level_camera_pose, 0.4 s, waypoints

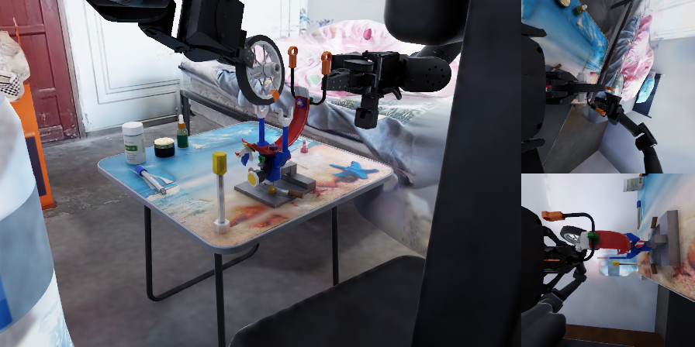R 146 224 989, -75 -2 -66, 66 0 -75, 5. L -34 160 927, 61 48 63, 78 -23 -58, 18. Camera 461, 0 40 92, 100 0 0
R537556497425498434566500425005 L491540482561548563578477442018

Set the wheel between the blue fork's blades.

R537556497425498434566500425000 L493545481562550560575484435000
